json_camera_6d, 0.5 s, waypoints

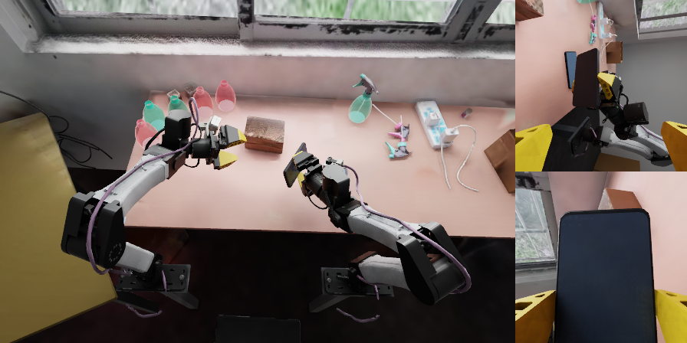R 130 -16 934, -48 -54 70, 24 68 69, 79. L -57 -65 847, 94 -1 34, 30 -47 -83, 94. Camera 943, 2 -51 -86
{"right": {"position": [0.130, -0.016, 0.934], "rotation": [0.845, -0.498, 0.192, 0.243, 0.679, 0.693], "gripper": 0.079}, "left": {"position": [-0.057, -0.065, 0.847], "rotation": [-0.171, -0.884, 0.435, 0.299, -0.468, -0.832], "gripper": 0.094}}

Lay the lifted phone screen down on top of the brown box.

{"right": {"position": [0.081, -0.064, 0.892], "rotation": [0.904, -0.330, 0.271, -0.040, 0.567, 0.823], "gripper": 0.038}, "left": {"position": [-0.045, -0.066, 0.841], "rotation": [-0.127, -0.885, 0.448, 0.252, -0.466, -0.848], "gripper": 0.094}}
